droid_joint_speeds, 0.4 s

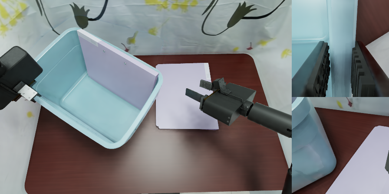R joints 112 -85 -89 -108 47 78 -12, 500 -157 224, 62 65 -45, 55 -76 -34, 70. L joints -57 106 -106 111 -8 33 108, 481 339 227, 0 0 -100, -82 57 0, 14. Camera 274 17 693, 39 -3 -92, -2 -100 2

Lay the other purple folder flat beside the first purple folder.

[0.43, -0.05, -0.32, 0.01, -0.15, 0.22, -0.20, 0.13, 0.00, 0.00, 0.00, 0.00, 0.00, 0.00, 0.00, 1.00]
